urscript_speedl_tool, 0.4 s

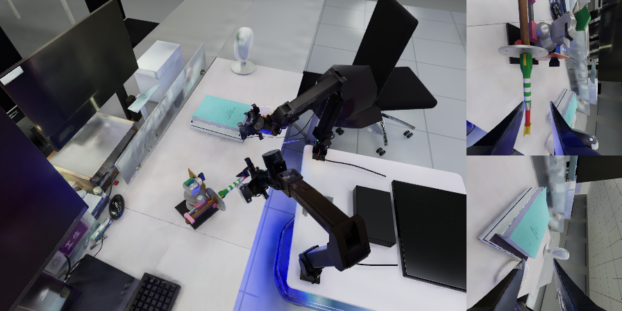R 66 835 872, -57 38 73, -24 -93 29, 44. L 32 837 537, -71 63 30, -44 -74 51, 40. Camera 1023, 0 79 62, 100 0 0

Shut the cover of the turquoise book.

speedl(in_tool([0.000, 0.000, 0.000, 0.00, 0.00, 0.00]), a=5) # right
rq_move(124) # right
speedl(in_tool([0.005, 0.011, -0.021, 0.00, 0.00, 0.00]), a=5) # left
rq_move(135) # left
